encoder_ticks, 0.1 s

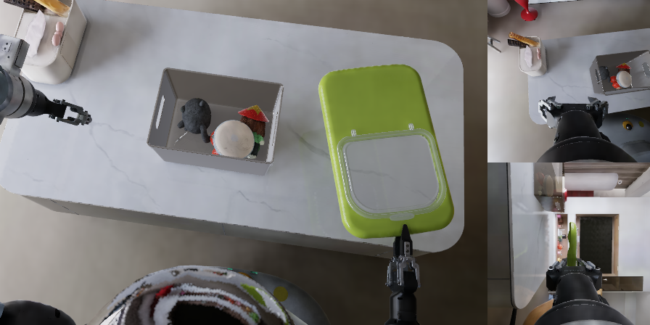R joints -119 42 19 112 -48 -22 56, 275 -316 183, 100 5 1, -1 0 100, 30. L joints -100 -37 157 -113 -126 31 -9, 414 387 227, 27 -6 -96, -16 -99 2, 103. Camera 98 -18 1078, 29 4 -96, 14 -99 0
696,2522,2260,3317,1504,1800,2684,30,912,1628,3839,760,611,2405,1951,103

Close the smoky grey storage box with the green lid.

734,2488,2249,3304,1490,1841,2665,0,912,1628,3839,760,611,2405,1951,104
